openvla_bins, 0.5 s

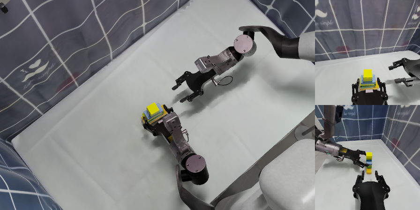R 75 -40 1417, -78 56 28, -52 -83 22, 42. L -4 33 1428, -47 -63 62, 85 -51 14, 71. Camera 1477, 0 -26 -97

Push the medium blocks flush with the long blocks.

128 128 128 128 128 128 152 123 121 130 128 128 127 218
